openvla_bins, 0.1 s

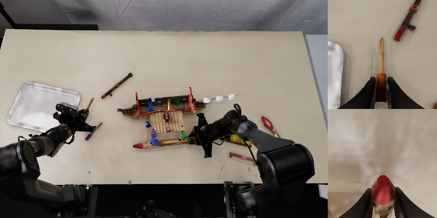R 111 118 916, -51 35 79, 12 93 -34, 22. L -314 16 940, 25 -46 85, 94 32 -10, 10. Camera 933, 2 -34 -94

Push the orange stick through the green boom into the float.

128 128 128 128 128 128 0 128 128 128 128 128 127 0
